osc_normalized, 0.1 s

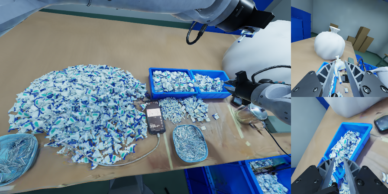R 367 -487 148, 71 -18 -68, -67 -45 -59, 20. L 417 -399 354, 3 -96 -26, -95 -12 31, 25. Camera 152 -21 470, 47 -20 -86, -15 -98 15

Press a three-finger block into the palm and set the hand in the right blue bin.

[-0.099, -0.018, -0.127, 0.028, 0.186, -0.079, 0.49, 0.000, 0.000, 0.000, 0.000, 0.000, 0.000, 1.00]
